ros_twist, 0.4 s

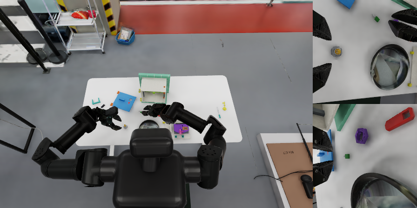R 490 82 59, 35 62 -70, -87 49 0, 19. L 375 240 63, 7 -49 -87, -99 -14 0, 47. Camera -122 -30 1256, 49 1 -87, 1 -100 -1

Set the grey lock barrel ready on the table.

right_twist: {linear: {x: -0.001, y: 0.001, z: 0.001}, angular: {x: 0.00, y: 0.00, z: 0.00}}
right_gripper: {position: 0.019}
left_twist: {linear: {x: 0.003, y: -0.007, z: -0.021}, angular: {x: 0.00, y: 0.00, z: 0.00}}
left_gripper: {position: 0.047}
